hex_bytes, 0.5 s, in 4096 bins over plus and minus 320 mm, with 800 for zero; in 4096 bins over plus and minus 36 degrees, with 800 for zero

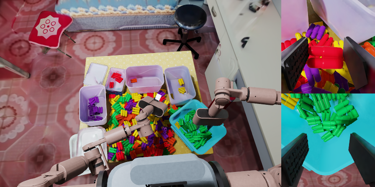R 328 1104 336, 0 100 -7, 100 0 -4, 53. L 108 1175 536, 36 71 60, 88 -4 -48, 42. Camera 1297, -1 90 44, 100 1 0

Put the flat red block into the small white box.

8008008008008008005DE8867A461C7F573B7FF9F1
